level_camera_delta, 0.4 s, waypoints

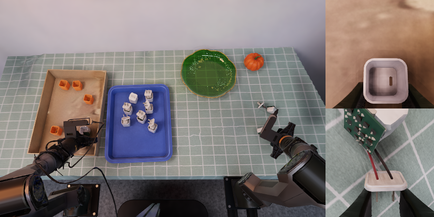R 457 872 214, 23 89 40, 42 -46 78, 22. L -317 876 224, 4 86 52, 100 -6 2, 31. Camera 900, 0 93 36, 100 0 0

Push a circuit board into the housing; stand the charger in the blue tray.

R500501500500500500497 L500490500501500501469
